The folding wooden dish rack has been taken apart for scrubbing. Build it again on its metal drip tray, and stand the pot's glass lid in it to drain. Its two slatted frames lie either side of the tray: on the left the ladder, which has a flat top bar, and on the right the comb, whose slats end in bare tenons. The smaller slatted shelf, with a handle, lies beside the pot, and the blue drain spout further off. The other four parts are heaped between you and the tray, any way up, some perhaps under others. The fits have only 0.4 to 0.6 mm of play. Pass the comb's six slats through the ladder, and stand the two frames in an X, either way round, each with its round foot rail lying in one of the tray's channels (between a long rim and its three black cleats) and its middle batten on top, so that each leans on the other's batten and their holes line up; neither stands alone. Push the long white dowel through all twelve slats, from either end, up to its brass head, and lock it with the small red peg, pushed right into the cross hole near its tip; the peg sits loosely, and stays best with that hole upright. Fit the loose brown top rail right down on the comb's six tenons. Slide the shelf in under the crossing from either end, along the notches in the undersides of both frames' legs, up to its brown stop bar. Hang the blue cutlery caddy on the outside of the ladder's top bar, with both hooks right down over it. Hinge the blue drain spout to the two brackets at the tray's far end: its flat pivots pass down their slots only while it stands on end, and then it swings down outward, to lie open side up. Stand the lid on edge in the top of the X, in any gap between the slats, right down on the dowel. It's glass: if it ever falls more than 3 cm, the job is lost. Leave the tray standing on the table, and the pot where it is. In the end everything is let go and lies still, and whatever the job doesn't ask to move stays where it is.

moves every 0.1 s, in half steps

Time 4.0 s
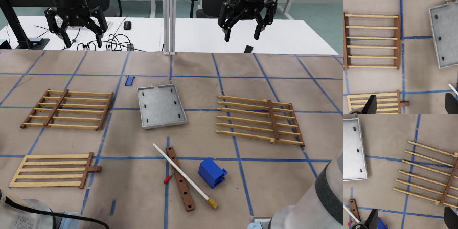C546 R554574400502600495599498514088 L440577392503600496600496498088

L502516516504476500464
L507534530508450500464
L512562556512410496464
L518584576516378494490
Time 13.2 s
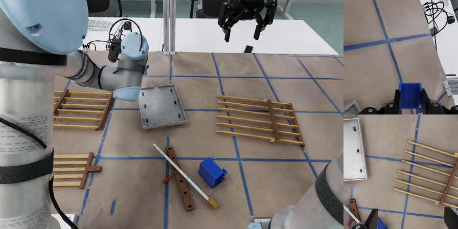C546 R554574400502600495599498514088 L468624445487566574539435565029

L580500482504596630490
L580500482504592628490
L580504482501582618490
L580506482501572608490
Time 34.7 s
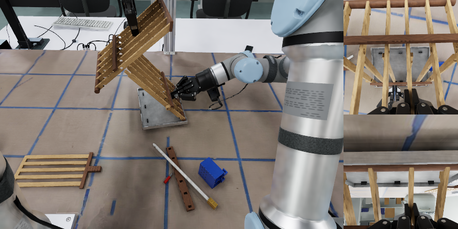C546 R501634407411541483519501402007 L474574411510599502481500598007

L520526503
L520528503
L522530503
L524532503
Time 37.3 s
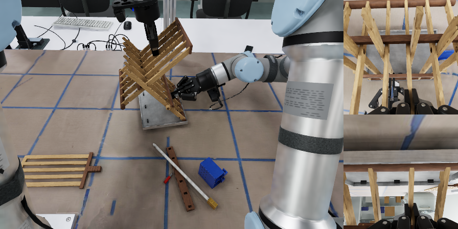C546 R501634407410540482519500402007 L490594414514599502481500598007

L562578510502500492494
R500500500 L562578510502500494494
L554568508502500492494
L546560509502500490494
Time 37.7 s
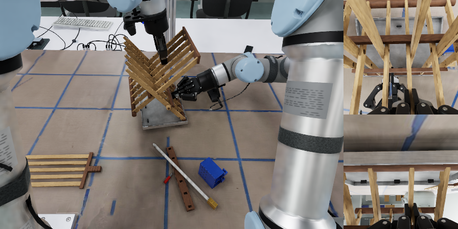C546 R501634407410539482519501402007 L496602416516599503481500598007

L536552507502500488494
L530544505504500486494
R498500498502500498494 L526540503504500486494
R498502498 L522536503504500486494
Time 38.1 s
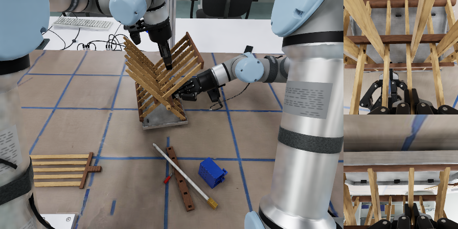C546 R501634407409539482519501402007 L501608416522598504482500598007

L516526504502500488494
L510518502502500492494
L506510502
L502504502
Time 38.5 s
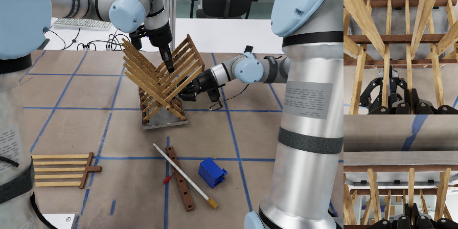C546 R501634407410540483519501402007 L503611416525597505482500598007

hold
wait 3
L500504502
L502508502500498500494
L502508502
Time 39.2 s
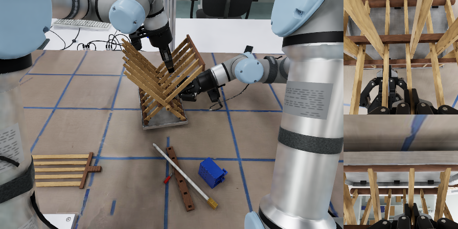C546 R501635407410540483519501402007 L503611417526596505482500598007

L502506502
R500500500500500496494 L500508500
R498502500502500494494 L500512500
R498502500502500494494 L500512498
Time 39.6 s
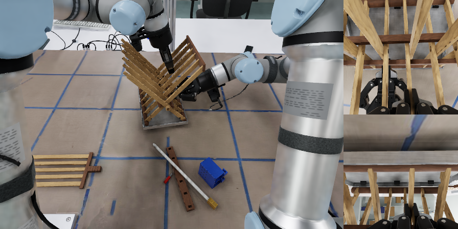C546 R501635407410541483520501402007 L503612417526596505481500598007

R498502500502500494494 L500510498
R496502500 L500510498
R496502500502500494494 L500510498
R496502500502500494494 L500510498
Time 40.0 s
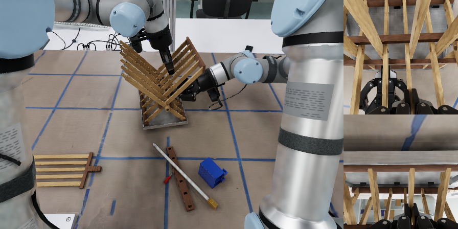C546 R500635407411543483520501402007 L503613417526596505481500598007

R496502500502500492494 L500510496
L500508496
L500508496
L500506498
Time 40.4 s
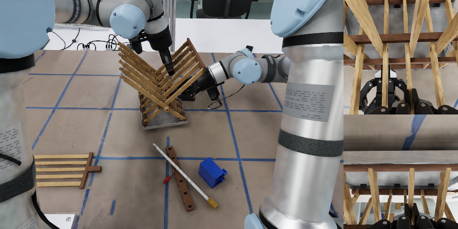C546 R500635407413545483520501402007 L503614417526596506481500598007

L500504498
L500504498
L500504498
L500504498
L500502498
R502500500498500504494 L500498498500500500494
R504498502498500508494 L498492498502500498494
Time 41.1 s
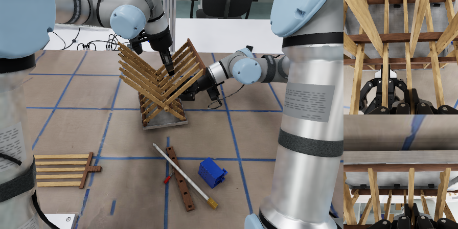C546 R500635407413546483520501402007 L503614417526596505481500598007

R504496502498500510494 L498488498504500496494
R506496502498500512494 L498482498506500494494
R506496502498500512494 L498478500506500494494
R506498502498500512494 L500476500504500492494
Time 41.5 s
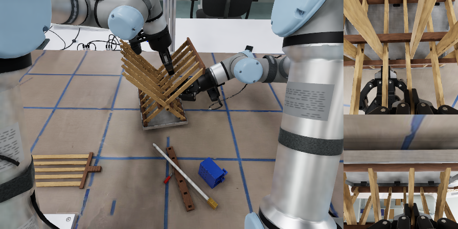C546 R500634407411542483520502402007 L503613417528596507481499598007

R504498502498500510494 L500480500502500494494
R504500502498500506494 L500484500
L500488500
L500492500
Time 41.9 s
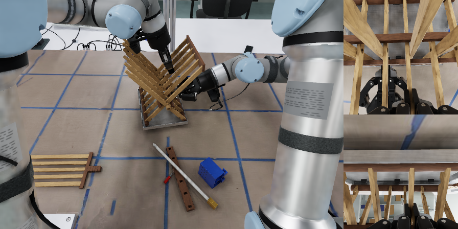C546 R501634407410539482520502402007 L503612417531595507481499598007

L498494500
L498494500
L500494500
hold
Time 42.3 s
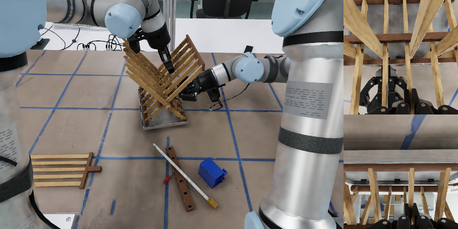C546 R501634407410539482520501402007 L503611417531595507481499598007

hold
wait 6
R498500500 L500506500
R498502500502500496494 L502512500500502502494
L502512500
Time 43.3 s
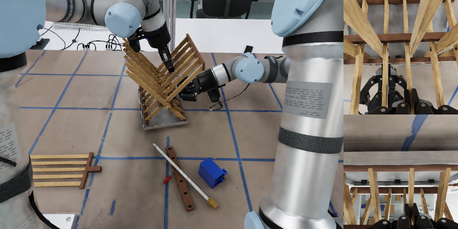C546 R501634407410539482520501402007 L503611417531595508481498598007

L500512500
R496502498502500494494 L500514500
R496502498502500494494 L500516500
R498502498500500494494 L500514498
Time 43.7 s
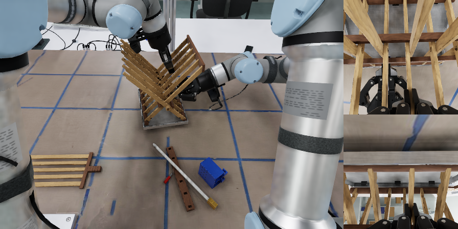C546 R501635407410541483520502402007 L503612417530595508481498598007

L500514496
R498500498500500494494 L500514496
R498500498500500494494 L500514496
R498500498502500494494 L500514498
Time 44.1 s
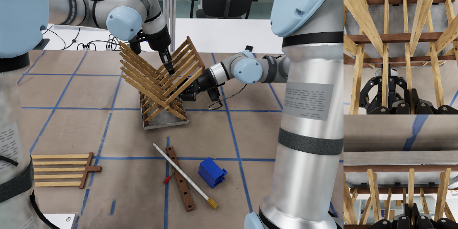C546 R501635407411543483519501402007 L503613417530595508482498598007

R496500498502500494494 L500516498
L500514498
L500512498
L498508498
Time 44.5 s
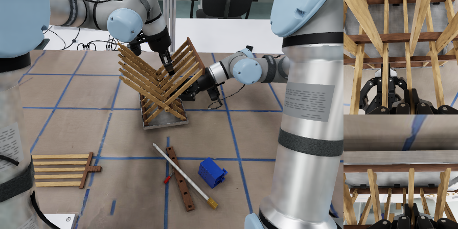C546 R500635407413545483519501402007 L503614417530595508482498598007

L498508498
L498506498
L500504498
hold
